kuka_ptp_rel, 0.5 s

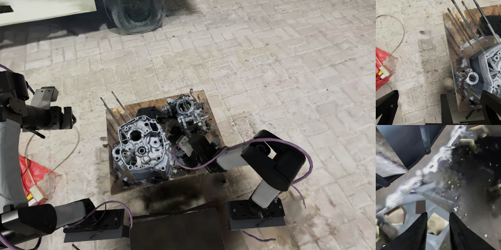R joints 45 96 29 19 -4 -5, 248 -46 19, 42 53 -74, 79 -62 1, 24. L joints 14 74 91 -80 6 11, 271 360 303, 46 1 -89, 2 -100 0, 90. Camera -118 -36 872, 52 -4 -85, -7 -100 0

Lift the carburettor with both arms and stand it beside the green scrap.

R: PTP_REL {A1 -0.33, A2 -2.66, A3 0.65, A4 -4.21, A5 -0.47, A6 0.04}
R: GRIP(39.1)
L: PTP_REL {A1 -13.70, A2 0.17, A3 -5.94, A4 10.73, A5 -3.25, A6 -9.08}
